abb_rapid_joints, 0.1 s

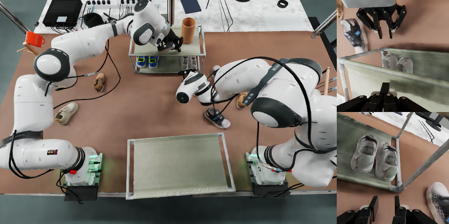R joints 58 38 -12 -111 -81 136 108, 552 -151 52, 77 -29 -57, -1 -90 44, 31. L joints 2 69 -69 -70 52 131 125, 636 -44 208, 10 -51 -86, 6 86 -51, 0. Camera -50 18 932, 35 1 -94, -1 -100 -1
T_ROB_R: MoveAbsJ [58.1,38.0,-11.9,-111.0,-81.4,136.5,107.9], vmax, fine, tool0;
T_ROB_R: g_MoveTo 30.7;
T_ROB_L: MoveAbsJ [1.8,69.5,-69.1,-70.3,52.0,131.1,124.9], vmax, fine, tool0;
T_ROB_L: g_MoveTo 0.0;

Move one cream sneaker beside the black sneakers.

T_ROB_R: MoveAbsJ [53.4,22.9,-10.9,-125.3,-71.3,142.4,95.5], vmax, fine, tool0;
T_ROB_R: g_MoveTo 72.1;
T_ROB_L: MoveAbsJ [3.1,66.2,-71.9,-71.1,51.6,127.7,123.4], vmax, fine, tool0;
